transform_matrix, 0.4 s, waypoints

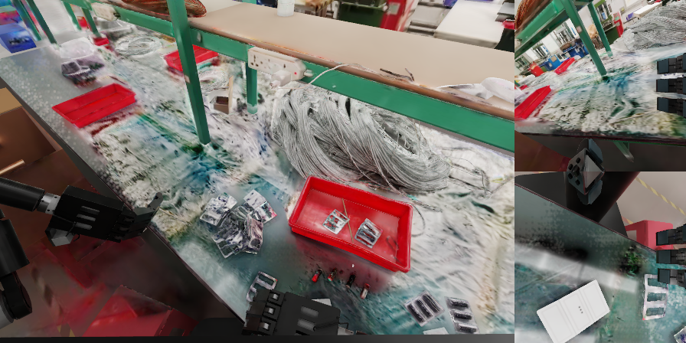R 131 -61 45, -15 -10 -98, -86 -48 18, 114, tips -112 -41 144, -160 -172 129, -134 -192 126, -109 -213 120. L 464 420 197, 89 31 -35, 31 -95 -5, 114, tips -111 41 144, -161 174 130, -136 197 129, -109 215 122. Base. Camera 41 -2 768, 70 1 -72, 0 -100 -1
right matrix: 0.494 -0.856 -0.152 0.131 -0.869 -0.484 -0.100 -0.061 0.012 0.182 -0.983 0.045; gripper: 0.114; thumb: -0.112 -0.041 0.144; index: -0.160 -0.172 0.129; middle: -0.134 -0.192 0.126; ring: -0.109 -0.213 0.120
left matrix: 0.344 0.309 0.887 0.464 0.062 -0.950 0.307 0.420 0.937 -0.051 -0.346 0.197; gripper: 0.114; thumb: -0.111 0.041 0.144; index: -0.161 0.174 0.130; middle: -0.136 0.197 0.129; ring: -0.109 0.215 0.122
base: 0.000 0.000 0.000

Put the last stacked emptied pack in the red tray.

right matrix: 0.697 -0.717 -0.022 0.191 -0.713 -0.690 -0.127 -0.033 0.076 0.104 -0.992 0.057; gripper: 0.099; thumb: -0.112 -0.045 0.142; index: -0.148 -0.159 0.135; middle: -0.123 -0.179 0.134; ring: -0.098 -0.199 0.127
left matrix: 0.345 0.308 0.887 0.464 0.061 -0.950 0.306 0.420 0.937 -0.051 -0.346 0.198; thumb: -0.112 0.041 0.144
base: 0.000 0.000 -0.003
